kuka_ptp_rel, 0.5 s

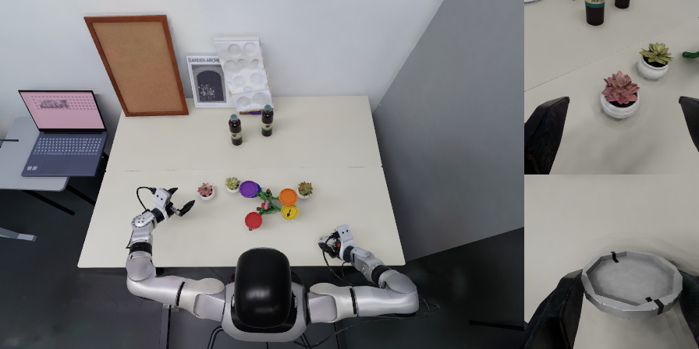R joints -33 -102 80 -18 90 -7 17, 215 -227 27, 49 48 -73, 40 -87 -30, 61. L joints -45 91 -69 26 -93 -13 -50, 340 300 132, 75 -56 -35, -57 -82 8, 81. Camera -9 14 1030, 44 1 -90, 3 -100 1

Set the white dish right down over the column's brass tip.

R: PTP_REL {A1 -1.46, A2 -12.47, A3 -0.60, A4 -5.45, A5 3.41, A6 1.49, A7 6.72}
R: GRIP(20.7)
L: GRIP(82.4)
